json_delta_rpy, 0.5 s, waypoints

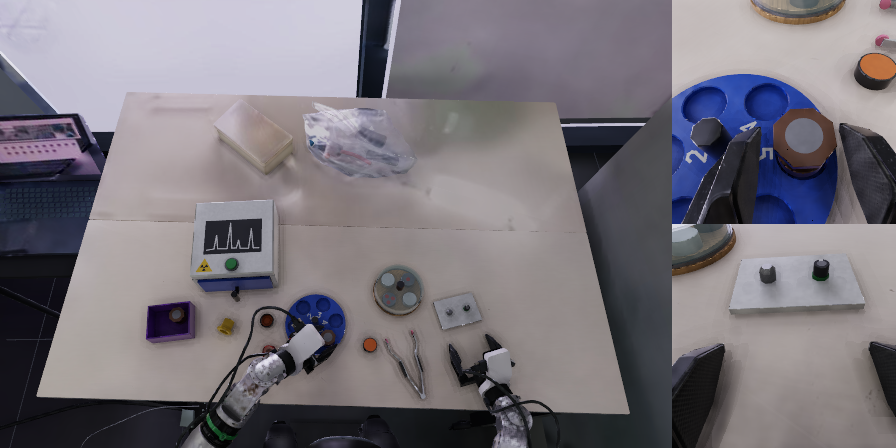R 269 -275 10, 89 26 -37, 26 -96 -5, 81. L 271 33 32, 53 -68 -51, -78 -62 0, 43. Camera 78 15 985, 43 0 -90, 2 -100 0

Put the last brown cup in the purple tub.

{"right": {"position": {"x": 0.0, "y": -0.1, "z": 0.0}}, "left": {"position": {"x": 0.1, "y": -0.3, "z": -0.7}, "rotation": {"roll": 0.0, "pitch": 0.0, "yaw": -0.1}, "grip": 0.00}}
